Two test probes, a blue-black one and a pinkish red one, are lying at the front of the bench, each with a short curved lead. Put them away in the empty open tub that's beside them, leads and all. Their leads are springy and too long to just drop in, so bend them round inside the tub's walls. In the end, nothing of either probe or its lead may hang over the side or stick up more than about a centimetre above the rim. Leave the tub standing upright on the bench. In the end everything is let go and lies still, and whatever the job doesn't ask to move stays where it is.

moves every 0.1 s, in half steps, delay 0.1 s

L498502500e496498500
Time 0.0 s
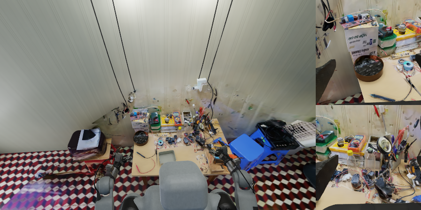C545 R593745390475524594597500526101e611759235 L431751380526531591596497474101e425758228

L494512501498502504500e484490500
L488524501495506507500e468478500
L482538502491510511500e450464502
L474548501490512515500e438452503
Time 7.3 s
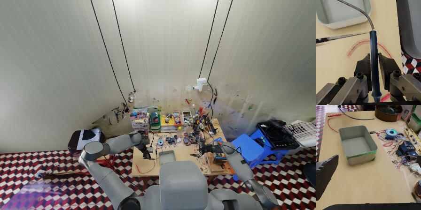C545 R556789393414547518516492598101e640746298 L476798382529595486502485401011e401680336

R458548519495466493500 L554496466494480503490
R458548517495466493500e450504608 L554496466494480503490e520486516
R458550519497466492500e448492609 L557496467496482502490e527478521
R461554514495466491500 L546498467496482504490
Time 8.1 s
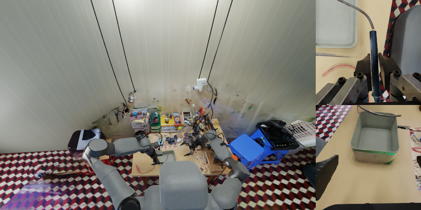C545 R543804397418554481475496597101e622746331 L492798372529595488527480406011e406678340

R491526505497488494500 L515500486
R499522506499492494500 L515500492500498500490e528472513
R492520503500490496500e475462545 L515500490498496500490e536462514
R488518503497488494500e467458550 L507500491498496504490
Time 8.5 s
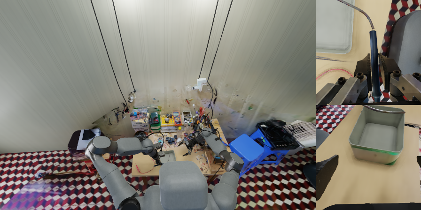C545 R538809398421555472465498594101e616738343 L496797369529595488532479408011e411673343

R498520502499490492500 L507500495
R498516504499492494500 L511500491500496500490e531468511
R498510502e479474527 L509498495e540458512
R500514502500494496500 L500500496
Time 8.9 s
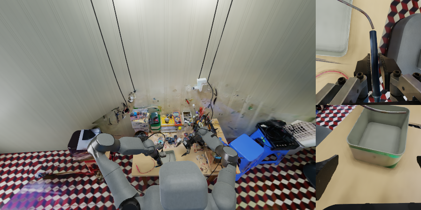C545 R537811398425557467459499591101e610732351 L498797368529595489535479409011e417668345

R500514502500494496500 L504500496498498502490
R498514502499494494500 L507500495e537470510
R502508502e478478521 L506500497e535472508
R506506501e489486511
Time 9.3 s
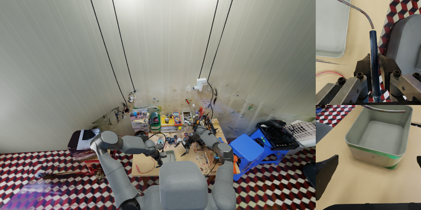C545 R536813398426557464457500590101e606728355 L499797368529595489536478409011e421664346

R508504501
hold
hold
hold
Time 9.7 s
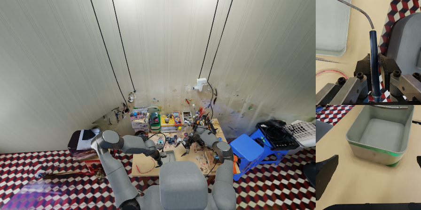C545 R537813398427558464456501590101e605727356 L499798368528595489536479409011e423662346

hold
R494506499 L502506500496498500490
R489512495 L504510500494496499490
R479524488500498500500 L503518506492496497490e528500517
R472534483 L503522506487496495490e535502520
R466538482 L495526509488496497490
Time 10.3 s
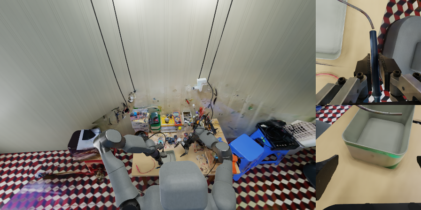C545 R534816398427558464456500590101e604728356 L500800367530594484537472411011e425663348

R470538483 L495526509488496497490
R474534485498498500500 L497526506487498495490
R476530487 L497526508487498495490e522520520
R483520492 L497522525496506500490e537512522
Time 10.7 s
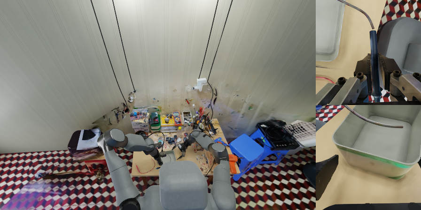C545 R526823395427558463455501589101e599732356 L500805368535590474537461416011e430667352

R489514491 L495518541502514504490
R493510493 L500512552507520505490
R493508491 L501512558509522505490
R495506494 L505510560509522505490
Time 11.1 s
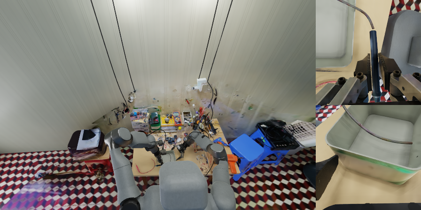C545 R525825394427558463455500589101e598733356 L500807374529592472528464411011e437669356

R497504494 L503510562511522505490
R500502496 L505512560511524505490e522528516
R500502496 L506512554511524505490e514534515
R500502496 L516514538510528501490
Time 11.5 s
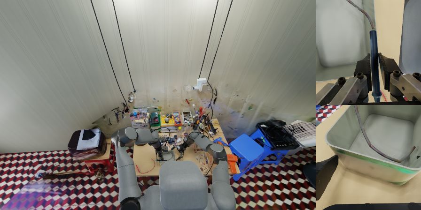C545 R524825394427558463455500589101e598733356 L501809386519595474511471405011e445673359

R500502496 L519516526508536499490
R502502496 L520518518508538499490e519532512
L518520518510536501490e509536511
L528518513508534497490
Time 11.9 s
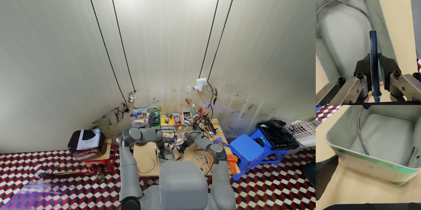C545 R524825393427558463455501589101e598733356 L504812390512596475487477404011e449677362

L528516515508536497490
L526518515508538497490e515536508
L526518515508536497490e507542509
L525520509503522492490
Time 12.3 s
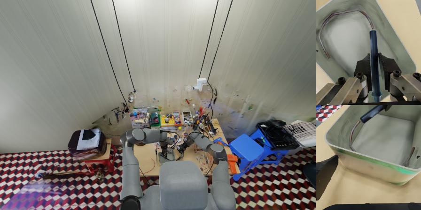C545 R524825393427558463455501589101e598733356 L509816392507597478458483411011e453684363

L515522506501514488490
L503524506500506486490e462546498
L496524504501502488490e451550496
L502516502499500490490
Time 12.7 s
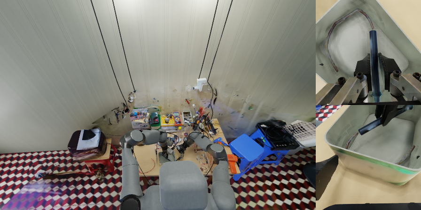C545 R525825393428558463455501589101e598733356 L510820393512597478450487414011e450690364

L506512501499500490490
L502512504499500490490
L496516504499500492490e473534495
L500512504e475532495
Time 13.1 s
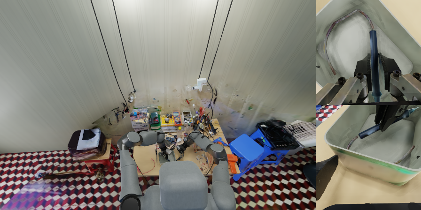C545 R525825393428558463455501589101e598733356 L510823393517596477448489415011e445695363

L504510502499500492490
L504512502499502490490
L498510504
L498504504
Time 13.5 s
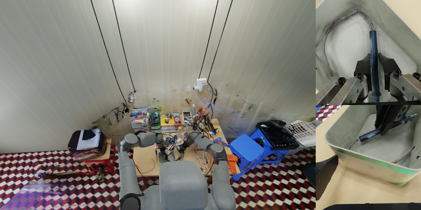C545 R525825393428558463455501589101e598733356 L510825393522595476447490416011e442699362

L500500504
L500500504
L500500504
L500500504
L502502504
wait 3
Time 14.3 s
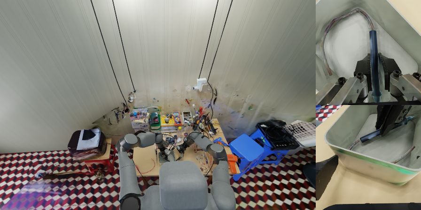C545 R525825393427558463455501589101e598733356 L510825393522594476447491416011e441700362

hold
L500500502500500500516
L500500500500500500516
L500500500500500500513
hold
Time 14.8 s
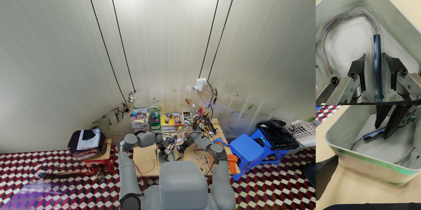C545 R524825393427558463455501589101e598733356 L510825394523594476447491416026e441700362

hold
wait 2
L496486500
L493474505
L485446514
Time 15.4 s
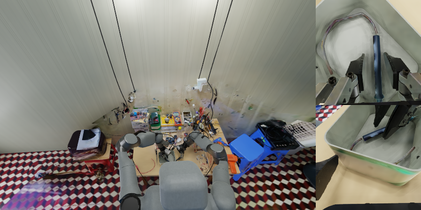C545 R524825393427558463455501589101e598733356 L510824394522594476447491416026e441699362

L480426520
L472424519502502498500
L463434510e456468483
L449460492500508498500e449480480
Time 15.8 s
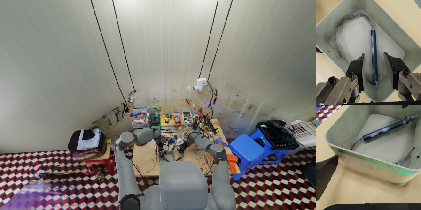C545 R524825393427558463455501589101e598733356 L505811396522594476446491416026e436691360

L444476482500512498500
L437488475500514498500
L433492473502514498500
L430496472500514498500
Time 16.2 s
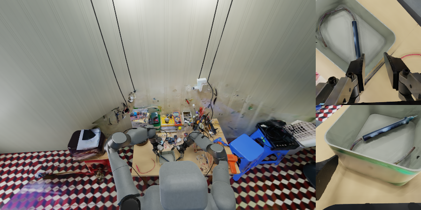C545 R524825393427558463455501589101e598733356 L492806393521594474437493422026e426688356

L432498472500514498500
L433508473500514498507
L435514473500512498507
L435520475500512498509
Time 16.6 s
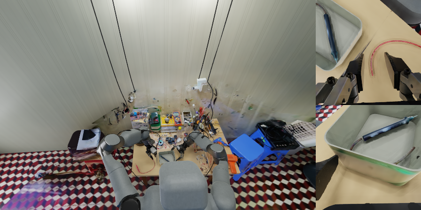C545 R524825393427558463455501589101e598733356 L480807388520594472430494429029e418686351

L435522473500512498506
L435522473500512498507
L436524471500514498505
L436524471500512498507
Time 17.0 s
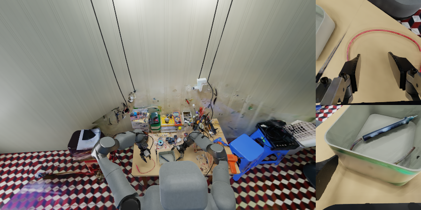C545 R524825393427558463455501589101e598733356 L465812383518594471422496438039e411688347

L436524471500512498505
L439522473500512498507
L447520476498510498505
L462516480498506498500e475520479
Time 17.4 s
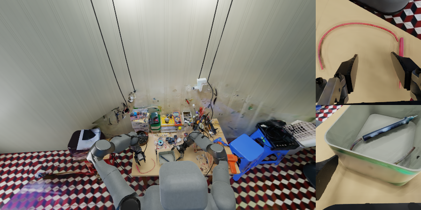C545 R524825393427558463455501589101e598733356 L454816378517593468416497445047e406689342

L466512488500504500500e475520479
L473510491500504498500
L477508491500506498500
L479508494
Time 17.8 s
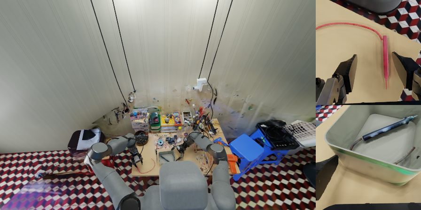C545 R524825393427558463455501589101e598733356 L448818375516593467414497449048e402692340

L483506494
L485506496500502500500
L485506494
L485506496500502500500e486514485
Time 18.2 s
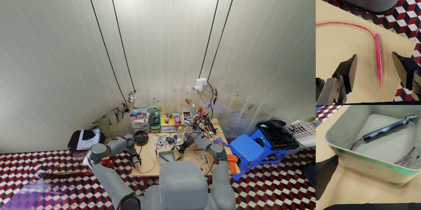C545 R524825393427558463455501589101e598733356 L446819375516593467413498451048e401693338

L483506494e484516484
L490504497
L494500499
hold
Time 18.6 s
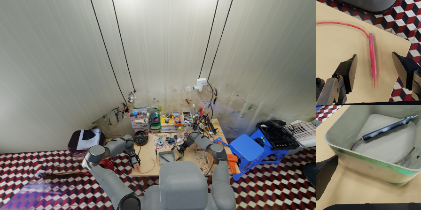C545 R524825393427558463455501589101e598733356 L444820374516593467413497451048e400695337

hold
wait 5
L504508500500500500484
L508514497500498500483
L509526495500496498483
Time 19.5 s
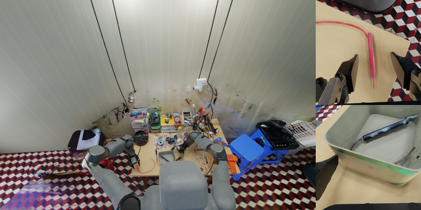C545 R524825393427558463455501589101e598733356 L443820373516593467413497451040e399695337

L510534497500498498491
L506532497500498500495
L504526500
L502516500
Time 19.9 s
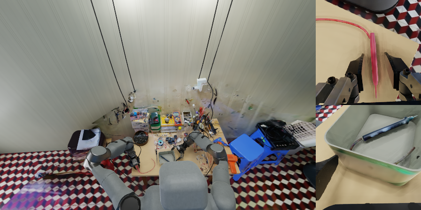C545 R524825393427558463455501589101e598733356 L444827373517593468414498449026e400698338

L502510502
L502506502500500500474
L502504502500500500474
L504502502500500500484
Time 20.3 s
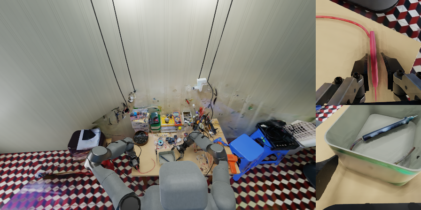C545 R524825393427558463455501589101e598733356 L444828373517593468414498449008e401699338

L504500502500500500493
L502500502500500500493
L502502502500500500493
L502488500
L502476500
L508448499500494500493
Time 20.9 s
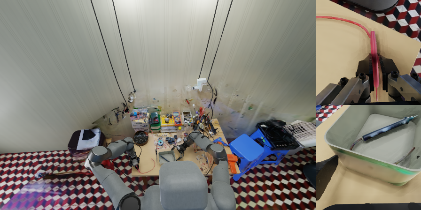C545 R524825393427558463455501589101e598733356 L445827373517593468414498449008e400698338

L514430498500488500493
L524414499498478500493
L532406498496468500493
L534402498498466500493
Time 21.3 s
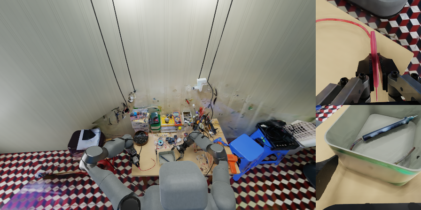C545 R524825393427558463455501589101e598733356 L449810373521593469424496435008e396690332

L536400496498466502493
L530420497498474500493
L524440499500482500493
L510472497500490500493
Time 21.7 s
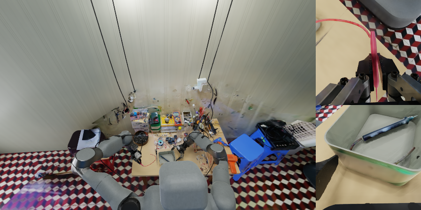C545 R524825393427558463455501589101e598733356 L454795373526593472438494422008e393683326

L506490497
hold
hold
hold
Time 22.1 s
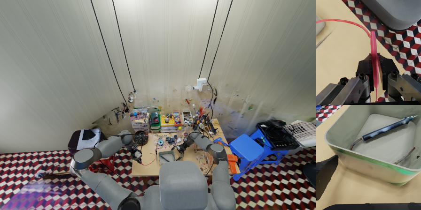C545 R524825393427558463455501589101e598733356 L454793372526593473440494420008e392682325

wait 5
L514498498500494500493
L528498499498488500493
L550496496498482500493
L566496498498476502493
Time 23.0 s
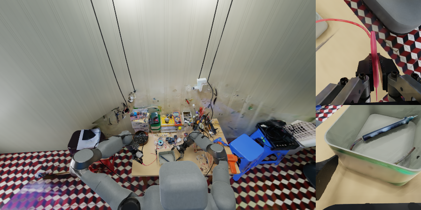C545 R524825393427558463455501589101e598733356 L458793372529592474446493416008e392682325

L574496494496474500493
L574496494498474500493
L572496492498474502493
L575496489496476500493
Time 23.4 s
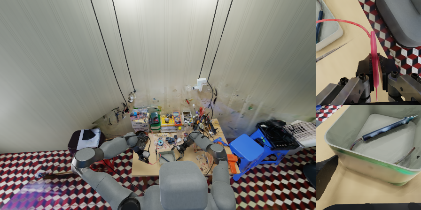C545 R524825393427558463455501589101e598733356 L472792372533592479465491407008e394682327

L576496491496476500493
L574498494496474502493
L574496492498474502493
L574496492498476500493
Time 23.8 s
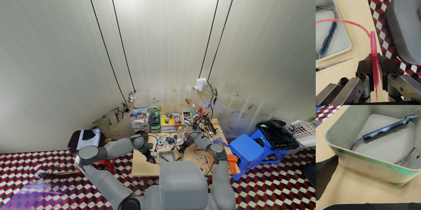C545 R524825393427558463455501589101e598733356 L486791371535592484486488402008e397683331

L573496490496476500493
L574498492496474500493e532490535
L572500492496476500493e541482540
L560506493494478505493
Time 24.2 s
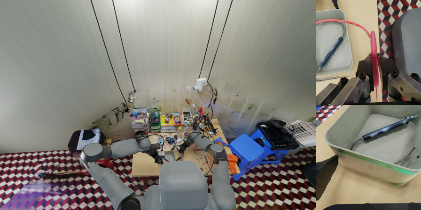C545 R524825393427558463455501589101e598733356 L501790369538592489506486401008e401683337

L538522500483484506493
L525538503470490503493e565496555
L507548525468490506493e577490558
L494552535473490509493
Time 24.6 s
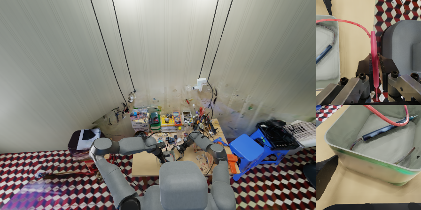C545 R524825393427558463455501589101e598733356 L509795368538590478517470406008e412683346

L496546549483492510493
L494540555491496509493e575492540
L497532561497496510493e581480537
L488532568502498514493
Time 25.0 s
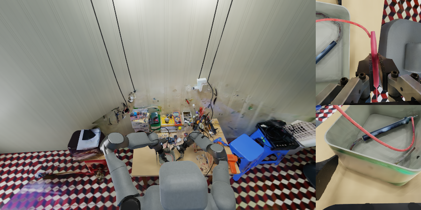C545 R524825393427558463455501589101e598733356 L509803376534588468523460411008e426684355

L493532563501502510493
L496534557501504510493e571506526
L503538540505516507493e575506524
L505540528511528507493
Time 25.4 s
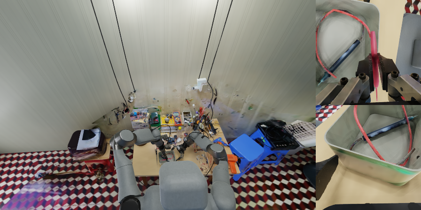C545 R524825393427558463455501589101e598733356 L510810387526591468520462410008e440684361

L506542517513530505493
L507538509512528503493
L503526508508520501493
L500520504510516499493
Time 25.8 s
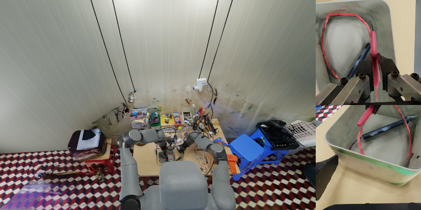C545 R524825393427558463455501589101e598733356 L511817389519594470503469405008e448687363

L496520504512514499493e480518498
L498518496510514499493e473522497
L506516495507512495493
L506510495506510495493
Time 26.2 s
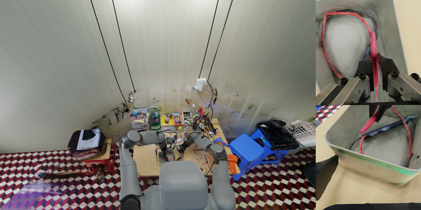C545 R524825393427558463455501589101e598733356 L511820390517595476492477403008e446689363

L500512498508508497493
L498514500510510497493
L498512496506510497493e477520497
L498508498e479520496
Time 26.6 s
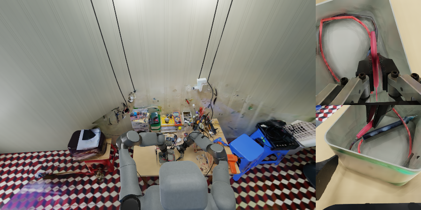C545 R524825393427558463455501589101e598733356 L511822389518596480486482403008e445690363

L506502497
L504500500
hold
hold
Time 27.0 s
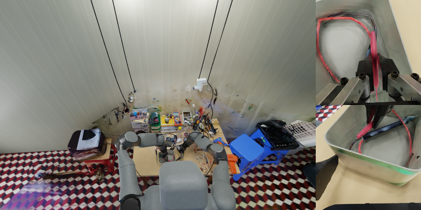C545 R524825393427558463455501589101e598733356 L511822389518596480485482403008e442692362

L502500502502500500519
L502500502502500500519
L500500500500500500516
L498500500500500500505
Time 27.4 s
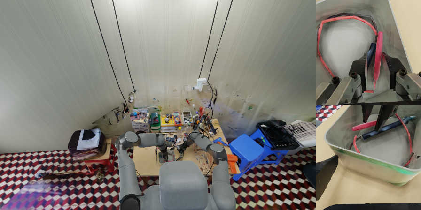C545 R524825393427558463455501589101e598733356 L511822389518596480485483403023e442692362

hold
hold
hold
R502498502 L498492502
R504496504 L496482504
